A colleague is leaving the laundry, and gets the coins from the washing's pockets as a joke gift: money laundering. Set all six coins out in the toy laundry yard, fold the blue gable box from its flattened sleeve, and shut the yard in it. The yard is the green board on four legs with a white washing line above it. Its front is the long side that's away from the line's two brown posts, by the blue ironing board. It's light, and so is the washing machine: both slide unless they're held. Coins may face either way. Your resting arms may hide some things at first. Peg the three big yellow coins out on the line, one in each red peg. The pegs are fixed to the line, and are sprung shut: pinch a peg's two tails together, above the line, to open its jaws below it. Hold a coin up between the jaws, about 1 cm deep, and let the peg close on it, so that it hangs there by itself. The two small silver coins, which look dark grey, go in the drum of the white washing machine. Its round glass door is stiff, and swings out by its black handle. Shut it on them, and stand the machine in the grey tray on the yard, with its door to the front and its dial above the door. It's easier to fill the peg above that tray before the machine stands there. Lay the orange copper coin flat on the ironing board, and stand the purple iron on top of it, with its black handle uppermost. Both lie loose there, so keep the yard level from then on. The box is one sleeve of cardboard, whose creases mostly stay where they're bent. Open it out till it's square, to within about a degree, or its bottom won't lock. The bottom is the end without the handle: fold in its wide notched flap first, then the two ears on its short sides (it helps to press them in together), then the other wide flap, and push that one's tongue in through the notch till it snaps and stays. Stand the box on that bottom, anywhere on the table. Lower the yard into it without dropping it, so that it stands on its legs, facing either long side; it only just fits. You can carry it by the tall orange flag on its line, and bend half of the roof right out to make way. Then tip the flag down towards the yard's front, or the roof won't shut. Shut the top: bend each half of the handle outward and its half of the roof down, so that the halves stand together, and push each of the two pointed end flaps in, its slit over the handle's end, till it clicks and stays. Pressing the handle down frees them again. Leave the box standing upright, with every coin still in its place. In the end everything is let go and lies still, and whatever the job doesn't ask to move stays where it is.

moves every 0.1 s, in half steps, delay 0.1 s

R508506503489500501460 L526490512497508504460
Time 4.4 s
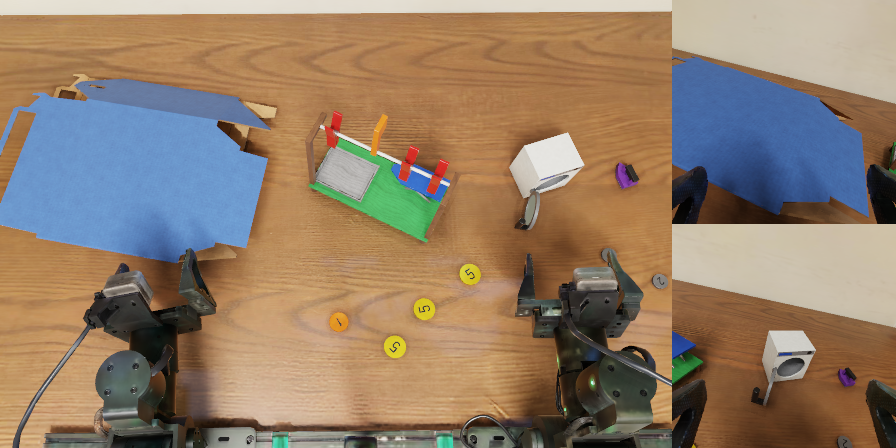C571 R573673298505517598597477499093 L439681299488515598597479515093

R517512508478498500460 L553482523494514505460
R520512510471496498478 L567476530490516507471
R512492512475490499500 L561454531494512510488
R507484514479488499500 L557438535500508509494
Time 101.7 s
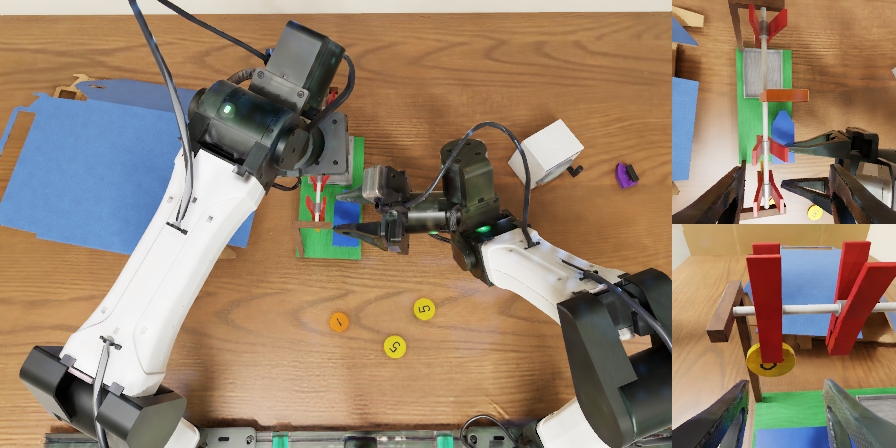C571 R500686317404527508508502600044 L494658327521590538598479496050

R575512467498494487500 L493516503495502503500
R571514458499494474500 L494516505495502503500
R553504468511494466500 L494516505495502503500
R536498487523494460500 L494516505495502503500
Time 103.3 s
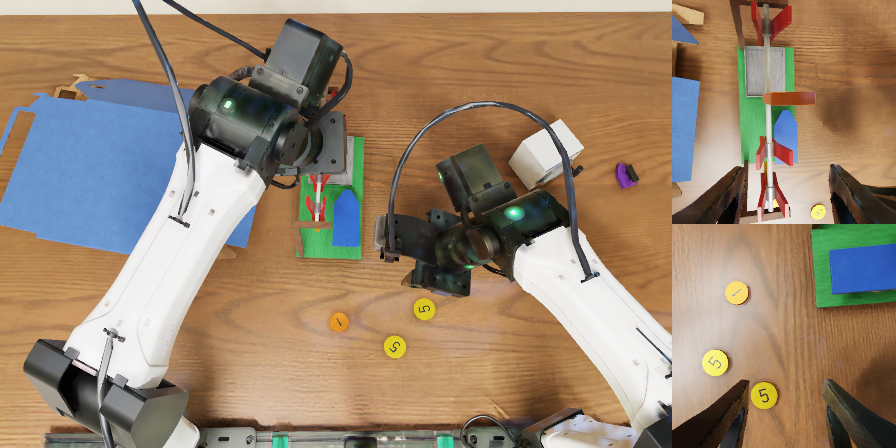C571 R523690297459591500512505599044 L493659328521591536598480495050

R534532484495512443500
R534536484494512441500
R536536483493512439500
R535532486496512440500
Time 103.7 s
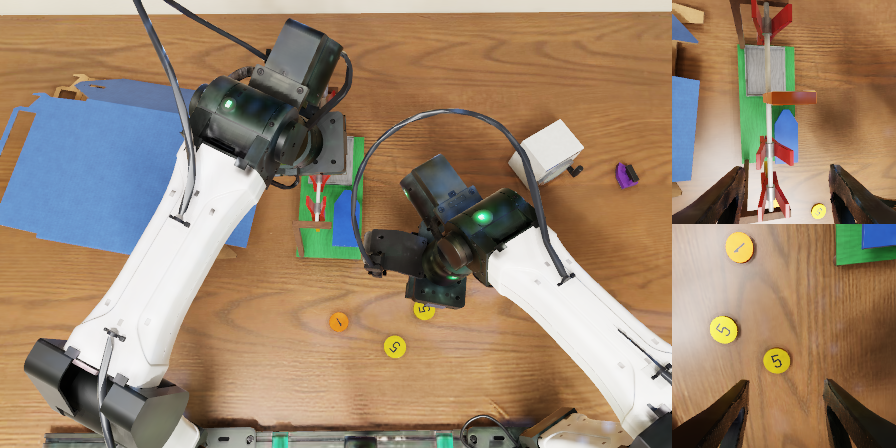C571 R527692293484599497514505599044 L493660328521591535598480495050

R535536486496512440500
R535540486499512441500
R531560492499512452500
R525570497501510464500
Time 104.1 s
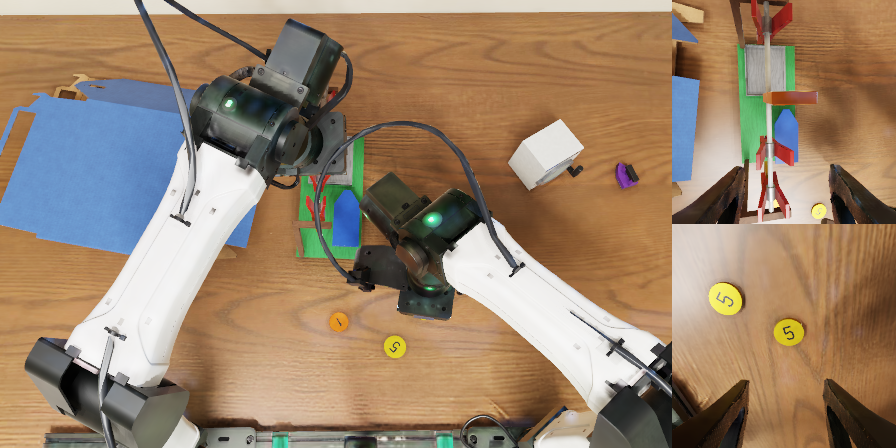C571 R529696289510599494518505598044 L493660328521591535598480495050

R526574494500508471500
R525572488497506475500
R525564484496504478500
R524556484496502482500
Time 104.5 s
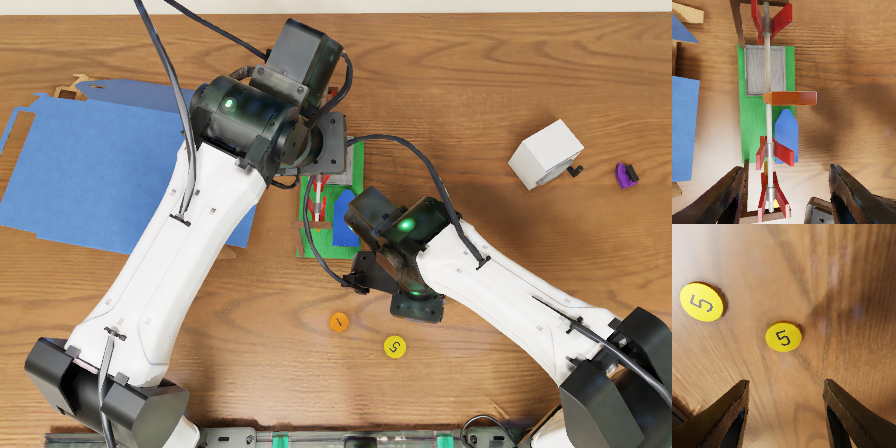C571 R530703290518598495521501598044 L493660328521591535598480495050

R522552485495502485500
R522550485495502485500
R522548485495502485500
R523546483493502486500
